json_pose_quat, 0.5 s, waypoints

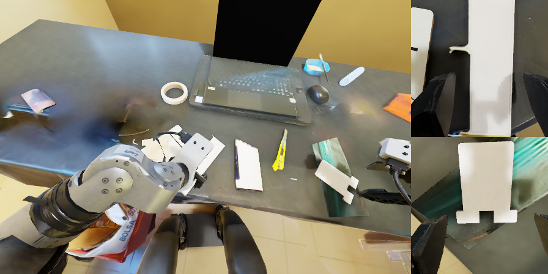R 184 -413 70, 12 13 -98, 69 -72 -1, 79. L 236 13 26, 35 -29 -89, -64 -77 0, 61. Camera 153 3 381, 45 -6 -89, -4 -100 5
{"right": {"position": [0.184, -0.413, 0.070], "rotation": [0.037, -0.924, -0.371, -0.081], "gripper": 0.079}, "left": {"position": [0.236, 0.013, 0.026], "rotation": [0.080, 0.915, -0.330, 0.219], "gripper": 0.061}}

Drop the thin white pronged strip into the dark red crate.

{"right": {"rotation": [0.038, -0.924, -0.371, -0.082]}, "left": {"position": [0.239, -0.001, 0.014], "rotation": [0.092, 0.909, -0.331, 0.236], "gripper": 0.034}}
